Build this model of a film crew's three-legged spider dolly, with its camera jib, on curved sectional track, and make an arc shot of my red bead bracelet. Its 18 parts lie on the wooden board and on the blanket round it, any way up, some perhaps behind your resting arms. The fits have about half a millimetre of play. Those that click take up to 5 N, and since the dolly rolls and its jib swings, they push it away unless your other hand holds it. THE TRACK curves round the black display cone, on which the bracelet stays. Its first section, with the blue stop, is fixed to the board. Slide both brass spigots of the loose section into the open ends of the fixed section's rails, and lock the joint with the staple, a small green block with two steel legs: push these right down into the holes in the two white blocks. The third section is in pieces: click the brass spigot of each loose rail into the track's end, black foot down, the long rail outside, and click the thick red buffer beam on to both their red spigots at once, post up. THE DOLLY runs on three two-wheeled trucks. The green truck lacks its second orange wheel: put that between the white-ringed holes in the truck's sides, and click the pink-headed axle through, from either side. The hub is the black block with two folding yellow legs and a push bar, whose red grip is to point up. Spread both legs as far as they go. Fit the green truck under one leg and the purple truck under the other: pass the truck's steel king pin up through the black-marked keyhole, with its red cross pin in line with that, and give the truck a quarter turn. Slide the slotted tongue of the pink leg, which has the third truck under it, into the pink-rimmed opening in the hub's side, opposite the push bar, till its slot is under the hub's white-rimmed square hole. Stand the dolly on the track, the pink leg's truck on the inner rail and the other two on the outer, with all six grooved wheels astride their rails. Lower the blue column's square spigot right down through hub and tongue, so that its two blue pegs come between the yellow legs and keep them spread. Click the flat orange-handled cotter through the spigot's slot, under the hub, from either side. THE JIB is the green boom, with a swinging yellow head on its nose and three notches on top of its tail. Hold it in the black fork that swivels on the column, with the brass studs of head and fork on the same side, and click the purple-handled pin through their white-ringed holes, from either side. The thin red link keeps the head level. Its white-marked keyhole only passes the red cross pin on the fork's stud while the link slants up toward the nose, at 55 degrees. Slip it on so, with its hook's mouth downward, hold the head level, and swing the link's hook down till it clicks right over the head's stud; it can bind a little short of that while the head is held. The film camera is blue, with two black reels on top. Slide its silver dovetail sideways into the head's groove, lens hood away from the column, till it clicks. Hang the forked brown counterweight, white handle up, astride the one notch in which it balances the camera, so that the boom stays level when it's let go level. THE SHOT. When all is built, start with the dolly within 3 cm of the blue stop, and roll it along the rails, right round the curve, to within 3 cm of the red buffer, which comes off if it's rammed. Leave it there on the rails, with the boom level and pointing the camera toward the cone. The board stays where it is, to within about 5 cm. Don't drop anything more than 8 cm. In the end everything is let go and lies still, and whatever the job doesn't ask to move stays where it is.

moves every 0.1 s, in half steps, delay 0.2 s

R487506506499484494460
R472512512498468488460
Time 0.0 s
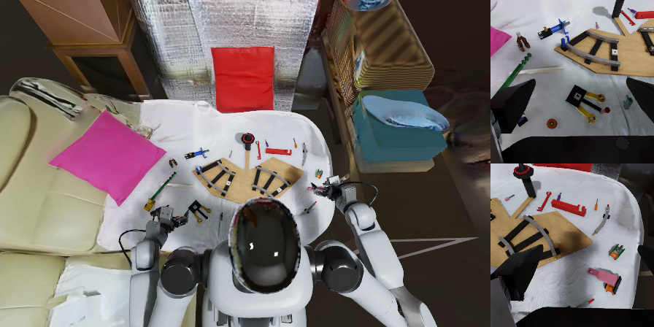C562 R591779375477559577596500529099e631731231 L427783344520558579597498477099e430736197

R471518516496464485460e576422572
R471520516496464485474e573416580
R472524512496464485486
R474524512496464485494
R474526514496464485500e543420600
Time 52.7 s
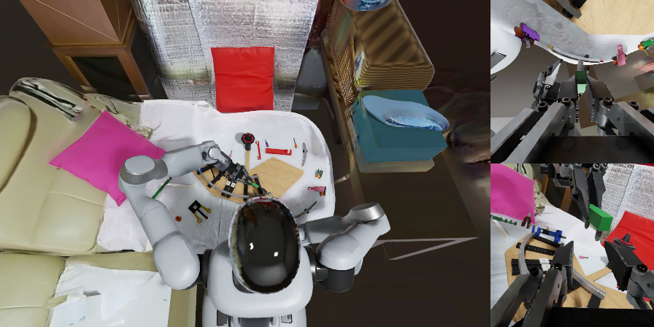C562 R515803374437496578575468559035e623738312 L513797376564574479554476581012e409695340

L495504509515510508490
L490510513519510511490
L492508513517510511490
L495504505509506505490
L495502503508506503490e517468509
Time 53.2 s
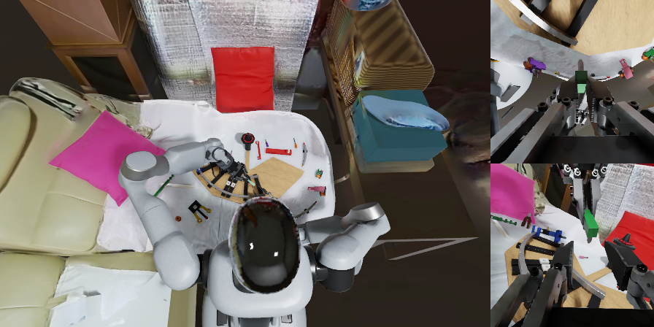C562 R515803374437496578575468559035e623738312 L509800380554583487565470570012e412689342

L493504507509506505490e523460510
L493504507511508508490
L493506507511506506490
L495506505509506505490
L497504504507506505490e529462511
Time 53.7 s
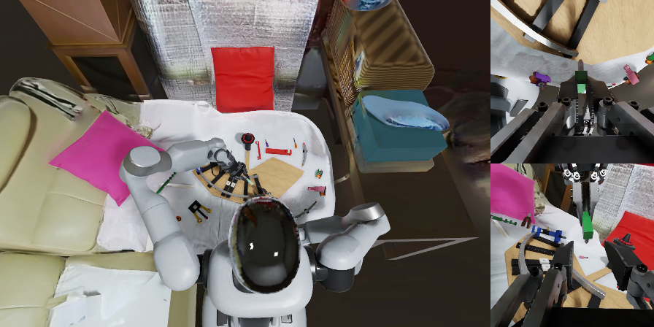C562 R515803374437496578575468559035e623738312 L507801382549587491570467564012e415683343

Le527464508
hold
hold
hold
hold
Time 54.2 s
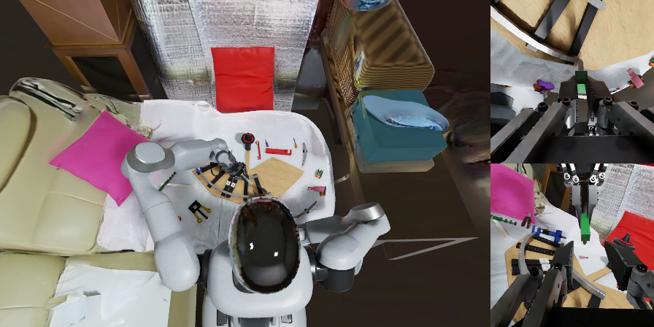C562 R515803374437496578575468559035e623738313 L507802383546588493572467561012e419679344

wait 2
R490500511500500498492
R481500521501500496492
R478496525501500496494
R485494518
R488496514
R488498512e497510495
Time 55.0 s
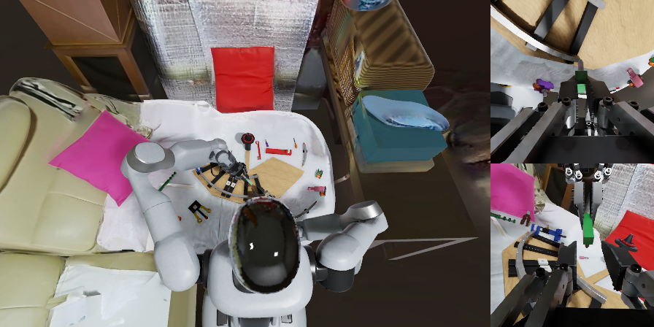C562 R512803377437498578574466559028e621739314 L507802383546588493572467561012e419679344

R488498514e497510493
R492498513
R492498513
R490498513
R495498509500500500472
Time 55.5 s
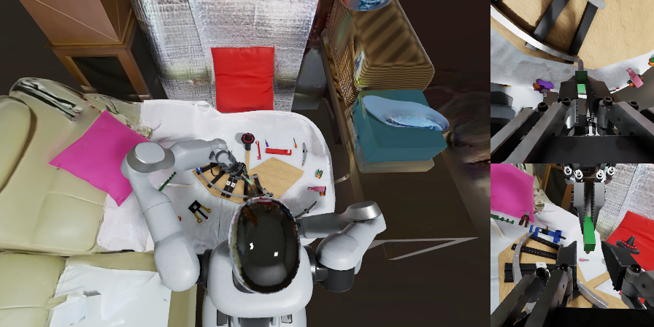C562 R509803380437498578574466559028e620740314 L507802383546588493572467561012e419679344

R497498504500500500472
R500500502500500500482
R498500502500500500489
R498500502500500500489
R500500502500500500489
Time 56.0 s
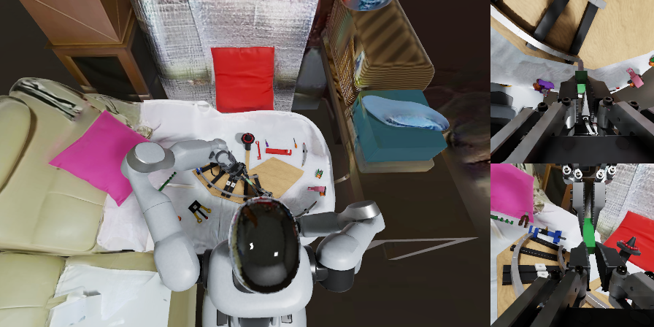C562 R509802381437498578573466559011e620740315 L507802383546588493572467561012e419679344

hold
hold
hold
hold
L500500500500500500514
L500500500500500500514
L500500500500500500512
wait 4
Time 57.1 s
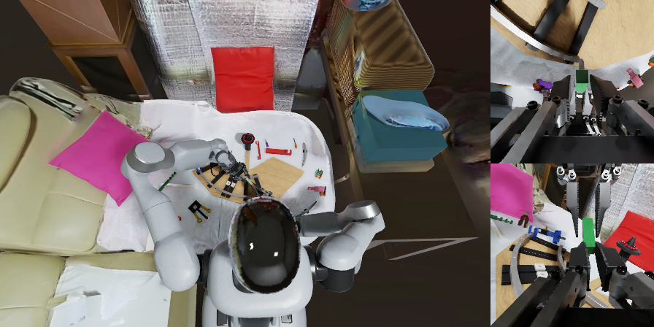C562 R509803381437498578573466559011e620740315 L507802383546588493572467561024e418678344

L490480500
L479460503
L473448506
L475450504e495448483
L486472502e503462492
L492494501
L497504493
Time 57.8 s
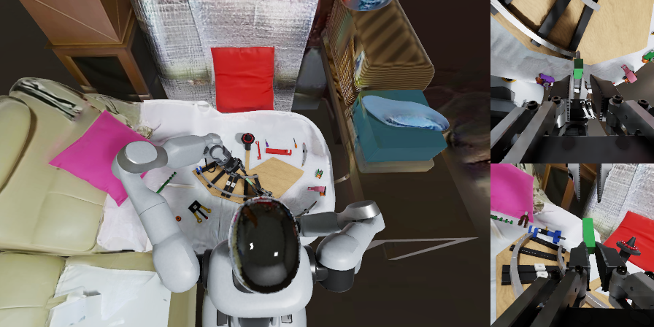C562 R509803381437498578573466559011e620740315 L502791384547588493572466561024e415672341

L499502496
hold
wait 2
L497500495487490494500
L495498493476482486500
L488500498472478484500
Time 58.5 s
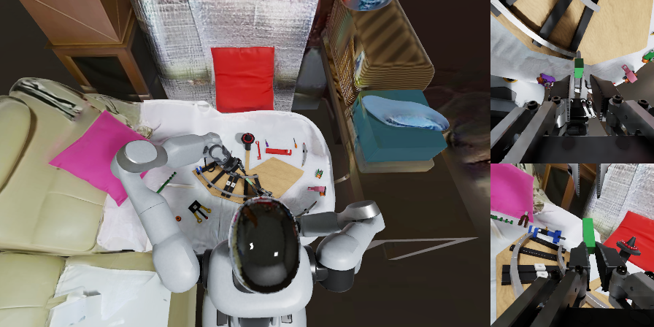C562 R509803381437498578573466559011e620740315 L502791382549587491570468564024e415672340

L490498498472478484500
L492496499472478484500
L492496499472478486500
L492498499472480486500e471552489
Re504508488 L492498499474480484500e468556485
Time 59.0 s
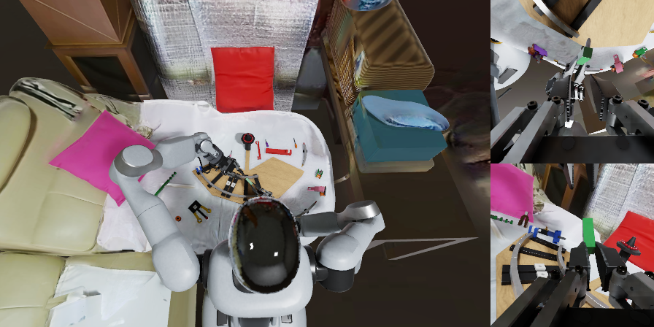C562 R509803381437498578573466559011e620739315 L501790380564574480551479583024e410680339

R480508509489492494490e508490499 L490498498472476484500
R465518519475486490490 L490498496472478486500
R457512530471482489490 L492498497472480486500
R456516526471480489490 L492498497472478484500e474550482
R458526524474480488490 L490500496472478484500e473552478
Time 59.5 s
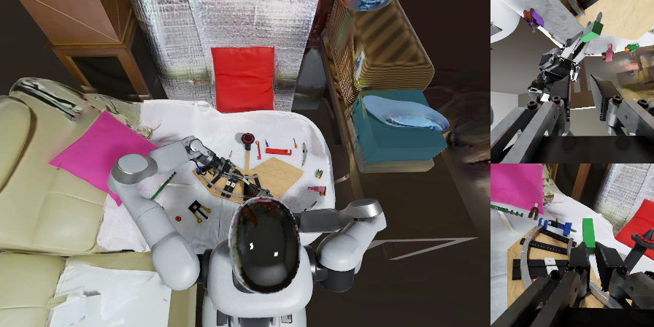C562 R502807384431514571566472570011e620736318 L500788379578558476533496594024e404691336

R458532526474480488490 L491498495470478483500
R459536528472482488490e477488531 L493498495470480485500
R463540533472482488490e471494530 L490500496470482487500
R461544532471482489490 L490502496470484487500
R462548537474484488490 L490502496470484485500
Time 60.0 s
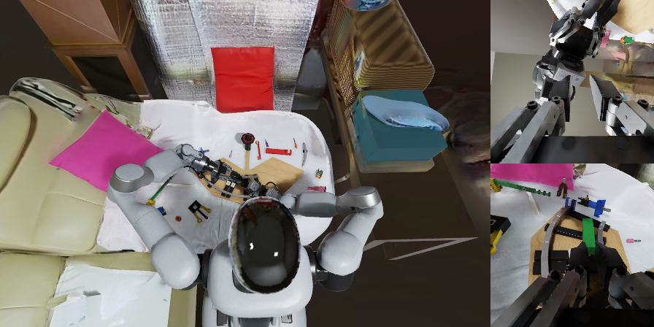C562 R491816388422539549549488587011e616731327 L498787377589540478516519597024e400701332

R481530529485492492490 L492504497481490491500e492530487
R490534523493494495490 L492504497481490493500
R492556515489494494490 L494494497472486488500
R494542511493496495490 L491502493468484485500
R505518509 L489504494468482485500
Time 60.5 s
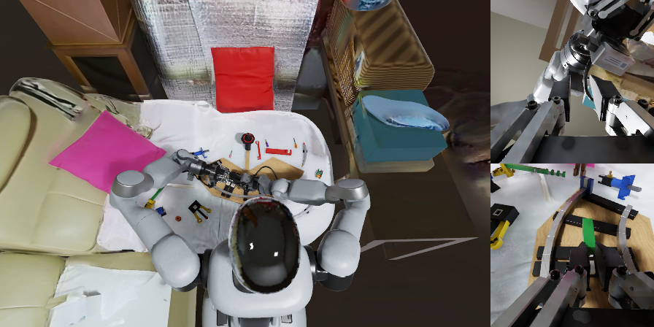C562 R483826392420550534539500592011e607731333 L497785376595525481508540591024e398708330

R508506503e503508492 L491502495468484485500
R504502501e503508492 L491502493468484485500
R504502501 L491502493468484487500
L491500493468484487500
L493498493468484485500
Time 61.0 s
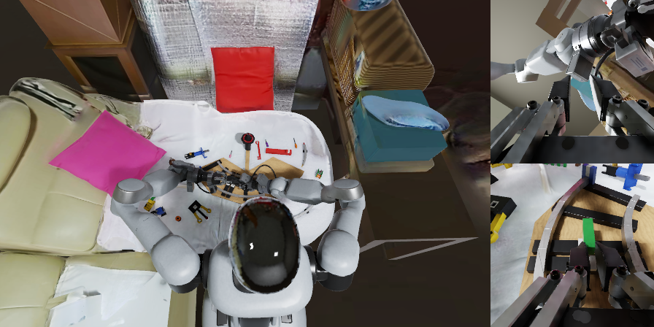C562 R484828393421551533538500592011e605733333 L495786375599507491502564577024e396716325

L494500489466484483500e485534467
L494500489466484485500e483532463
L493498491468484485500
L495496493468484485500
L495500491468484485500
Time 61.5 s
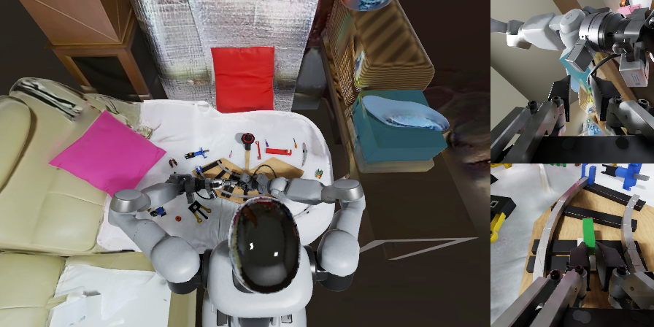C562 R484829393421551533539500592011e605733333 L493785374600493507502584555024e392722318

L494500489468486483500
L494500489468486483500
L496500489468484485500e480518456
L496500489466484485500e479518452
L496496489466484483500
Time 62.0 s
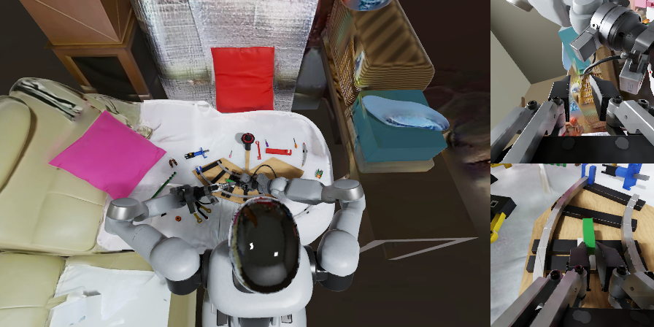C562 R484829393421551533538500592011e605733333 L491785373596484524509595529024e389725311

L496496489468486483500
L496498489468486483500
L496500489468486483500
L496500489468484483500
L496500489468484483500e486506461
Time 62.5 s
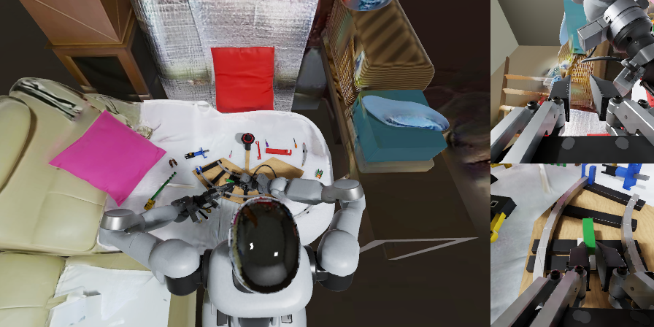C562 R484829393421551533538500592011e605733333 L489784372588480543522598502024e385727302

L496498487468486483500e486506461
L496498489468486483500
L496498489469486481500
L498498488469486481500
L498498490468484483500
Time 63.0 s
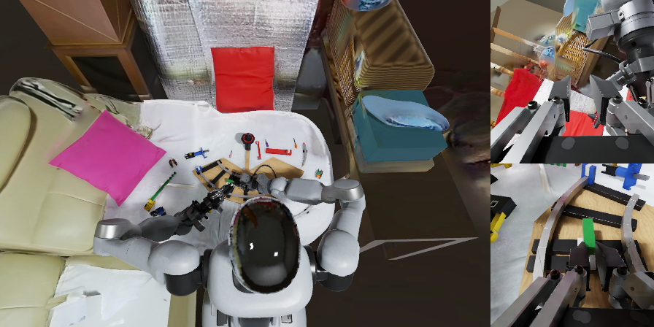C562 R484829393421551533539500592011e605733333 L487785370577482561538590479024e382728295

L496496489468484483500
L502496490481492489500
L503498492
hold
hold
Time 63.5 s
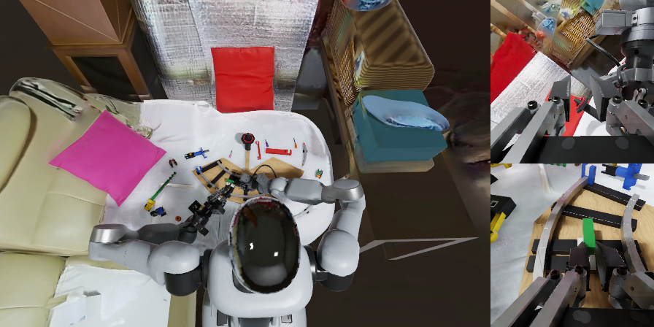C562 R484829393421551533539500592011e605733333 L486784369569488571549580466024e380726291

hold
L497502495487494494500
L493502495474488486500
L498498490468486483500
L500496490468486483500
L498494488470486483500
L498496490470484483500
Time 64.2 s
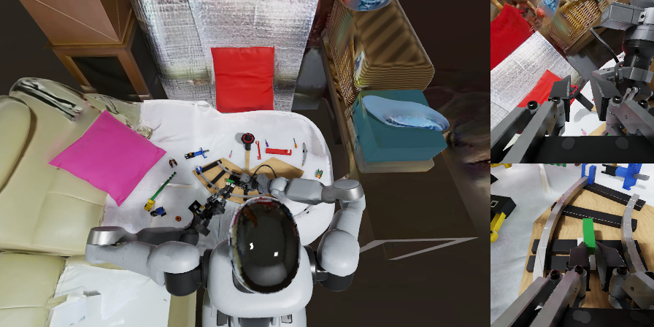C562 R484829393421551533539500592011e605733333 L484786368559499581563564455024e379724288

L498496490468484483500
L500494490469486481500
L498494490471486481500e492492476
L500494490470486483500e493494477
L498496490468484485500
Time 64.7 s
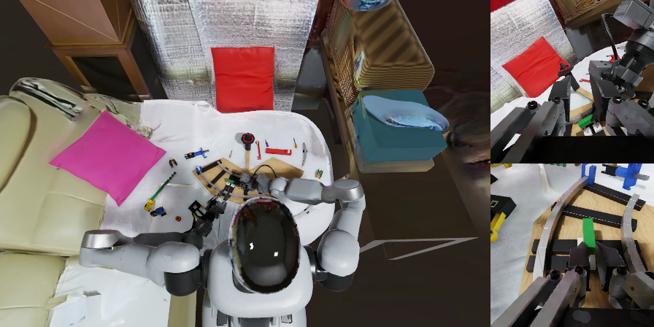C562 R484829393421551533539500592011e605733333 L482786366548513587577542451024e377722285

L499494492470484485500
L500496490470484485500
L499494492470484487500
L499492494470484487500
L499490496470484487500
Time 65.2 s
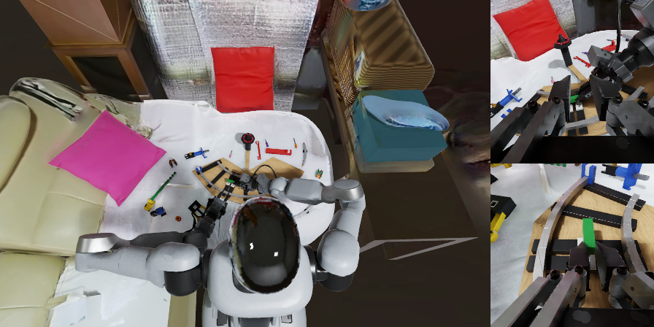C562 R484829393421551533539500592011e605733333 L480788364537535586588517456024e376720282

L497494495470482487500
L497492495472482488500
L499494494472484488500
L501492496472484488500e500500498
L498492498472484488500e500502498
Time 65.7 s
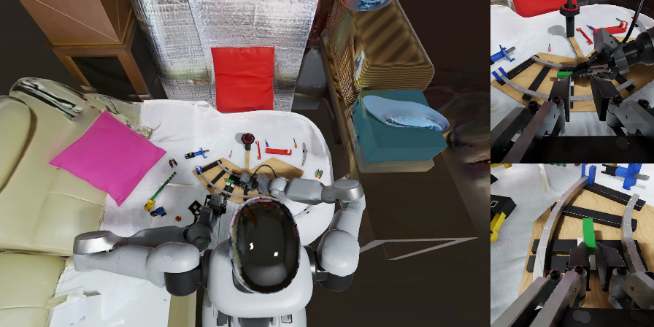C562 R484829393421551533539500592011e605733333 L478789361528556578595495469024e375718283

L499494496470484485500
L496494497472482488500
L492494501471482489500
L500494502485492494500
L499490508
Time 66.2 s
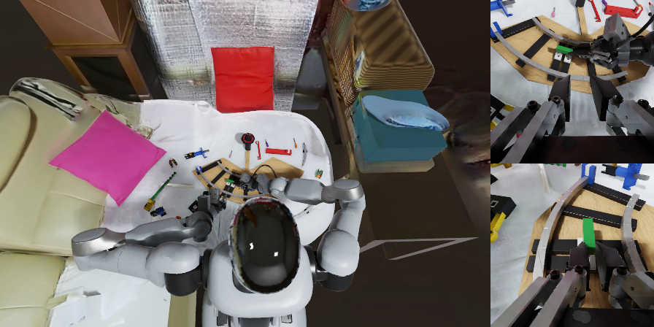C562 R484829393421551533539500592011e605733333 L477790359524574562597477490024e375718284

hold
hold
R500504500498500502490
R500508500
R498510502497500504490
R496508501
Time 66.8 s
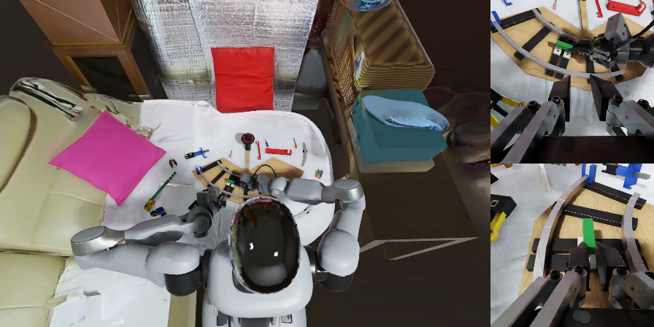C562 R485830393421551533539501592011e604734333 L477789359524574562597477490024e375717285

R498510502
R498508502
R496504499
hold
hold
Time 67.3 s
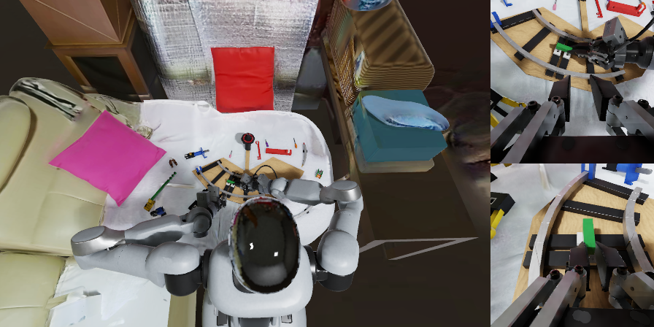C562 R484832394420551532538502592011e603735333 L477789359524574562597477490024e375717285

R496498497
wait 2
R498500498500500500508
R496502497
R496506497
R498508498
R502512500
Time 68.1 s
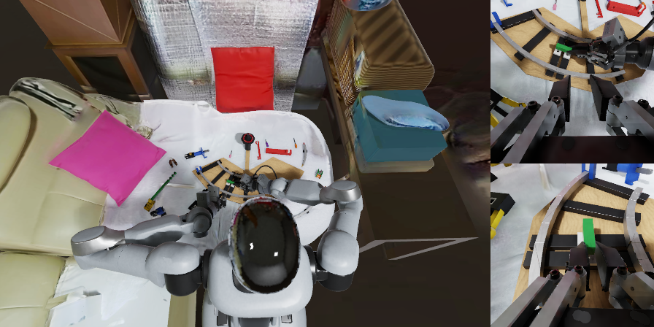C562 R484832393420550532538502592012e603736333 L477789359524574562597477490024e375717285

R502514500
R500514498
R500516498
R500514498
R500514498
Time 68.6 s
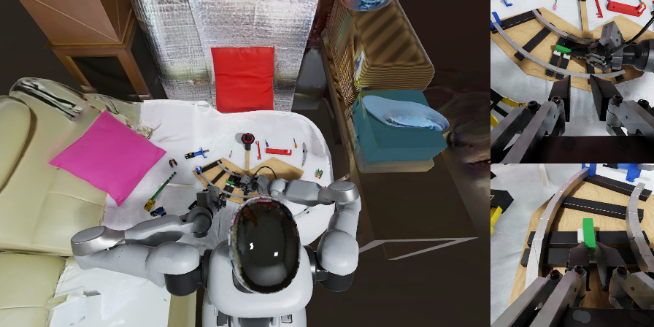C562 R484835393420550532539502592012e601737333 L477789359524574562597477490024e375717285

R500510498
R500506498
R500504498
R500504498
R500504498
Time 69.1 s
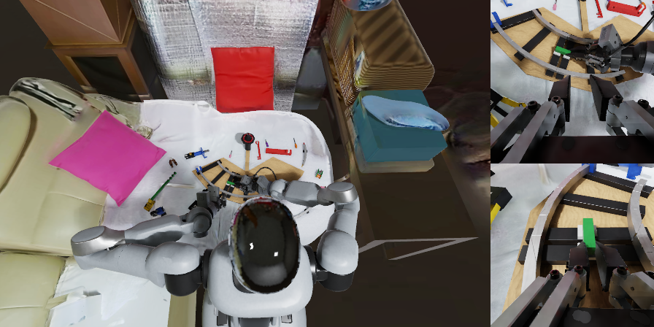C562 R484836393420550532538502592012e601738332 L477789359524574562597477490024e375717285

R500504498
R500504498
R500504498
R500502498
R502502498
R502502498500500500514
R502502498500500500514
R502502498500500500511
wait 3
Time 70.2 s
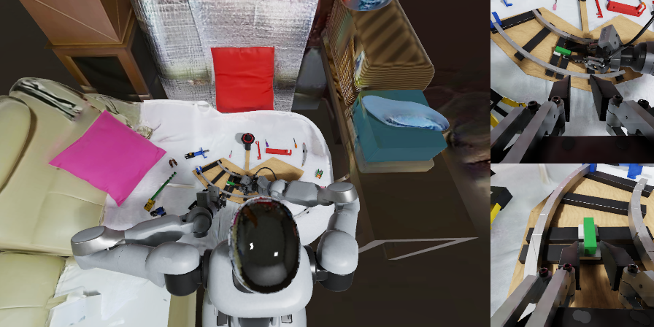C562 R484836393420550532538502592025e602737332 L477789359524574562597477490024e375717285

hold
R515488494
R530476486
R539462486
R535452483
R518468489
R501486494
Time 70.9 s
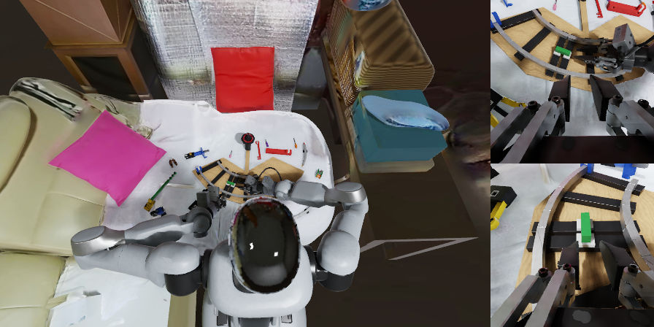C562 R493829391420550533539502592025e608734330 L477789359524574562597477490024e375717285

R493496495
R496498497
hold
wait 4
R526494516494510497518
R552490528489520494518
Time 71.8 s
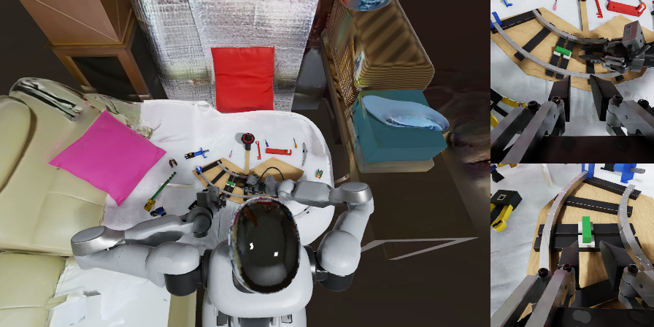C562 R492829390420550532539502592025e612731329 L477789359524574562597477490024e375717285

R560484534491522495513
R556482531491522495500
R558484531489522494500
R556484531490520496500e530492476
R556488533490522496500e526498474
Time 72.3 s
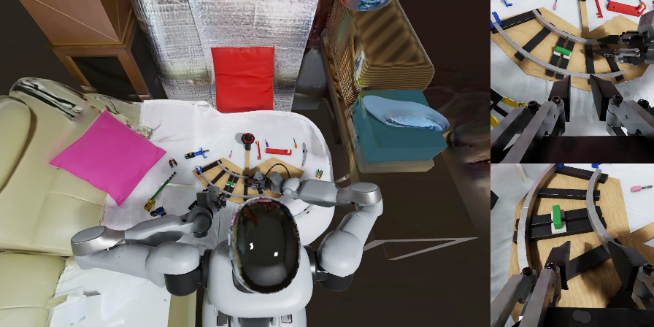C562 R508827398431559542557509582042e619727326 L477789359524574562597477490024e375717285

R560492532488524496500
R556492531490522496500
R558494533491522495500
R562496534489524494500
R558494533491522495500
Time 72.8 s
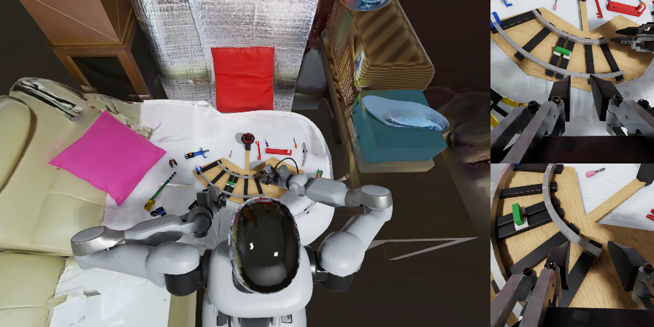C562 R524826405444567548573513567042e624725322 L477789359524574562597477490024e375717285

R558494533491522495500
R560494534489522494500e510502485
R558494533490520496500e508506485
R561498536490524496500
R569504535489526494500
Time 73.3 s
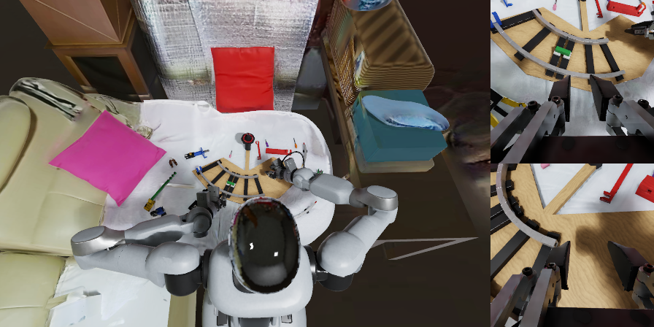C562 R537825412455574551584515553042e627723320 L477789359524574562597477490024e375717285

R562500534491522495500
R565500536491522495500
R567504537489524494500
R563504536491522493500
R561502536491522495500
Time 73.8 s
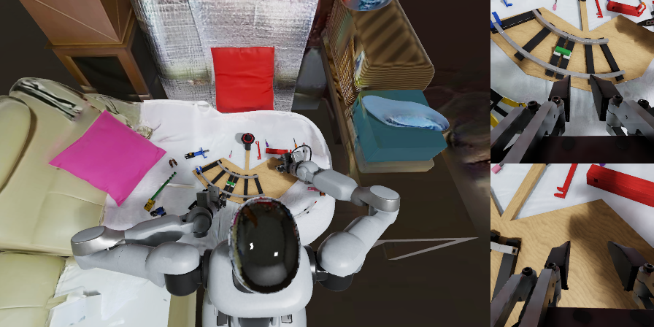C562 R553827419470581550593514533042e627723320 L477789359524574562597477490024e375717285

R565502536489524494500
R565502536491524495500
R561502538493524495500
R566508534489524494500
R562506534491522495500
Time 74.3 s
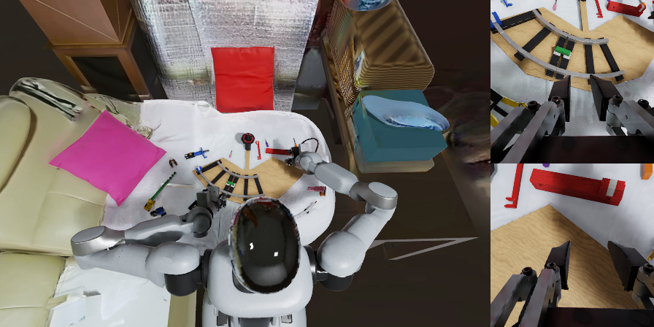C562 R568829427485587547599511512042e624723324 L477789359524574562597477490024e375717285

R565508536491524495500
R566514534489524494500e471492532
R562512534491522495500e468488536
R547506523495514493500
R538508514495510495500
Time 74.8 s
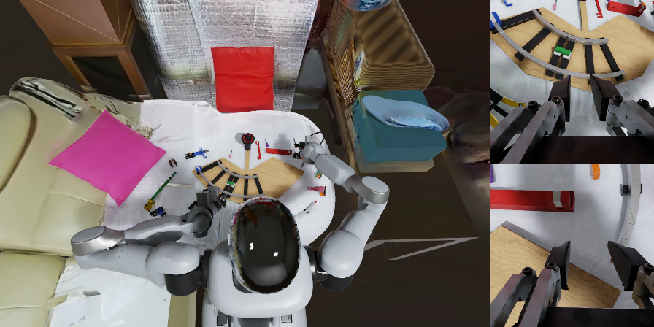C562 R582831435497592540599507492042e618723329 L477789359524574562597477490024e375717285

R532510513494510497500
R532508517496512497500
R528506514496510497500e481486521
R522504512496508499500e484482522
R522502512498506498500
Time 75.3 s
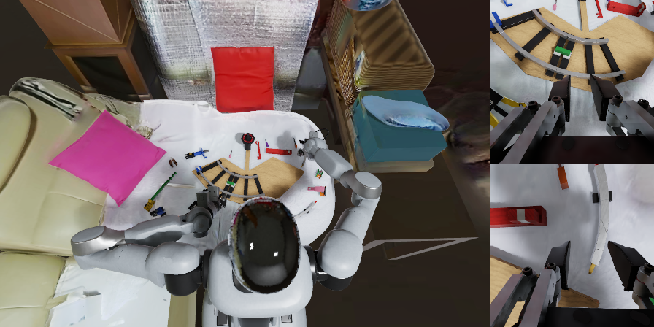C562 R589834438503594535599503484042e613722334 L477789359524574562597477490024e375717285

R519504507498506498500
R515504506498506498500
R515504506498506500500
R513504506e488486514
R510502504e490484513
